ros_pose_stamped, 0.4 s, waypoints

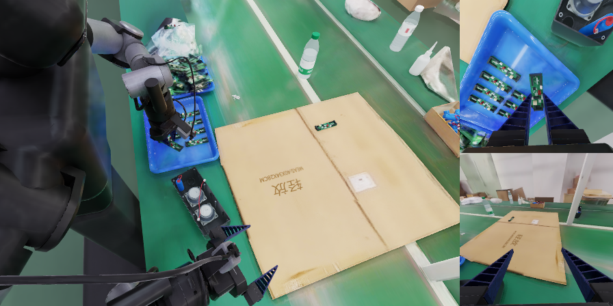R 342 -311 212, 93 26 -24, 27 -96 -1, 103. L 187 147 75, 4 -6 -100, -77 -64 1, 25. Camera 235 -424 814, 16 53 -84, 96 -29 0
right_pose: {position: {x: 0.3422, y: -0.3109, z: 0.2117}, orientation: {x: -0.782, y: -0.104, z: -0.608, w: 0.088}}
right_gripper: {position: 0.1034}
left_pose: {position: {x: 0.1872, y: 0.1469, z: 0.0751}, orientation: {x: 0.905, y: -0.423, z: 0.030, w: 0.017}}
left_gripper: {position: 0.0253}

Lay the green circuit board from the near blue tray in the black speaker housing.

left_pose: {position: {x: 0.2168, y: -0.0014, z: 0.1108}, orientation: {x: 0.842, y: -0.538, z: 0.027, w: 0.020}}
left_gripper: {position: 0.0000}
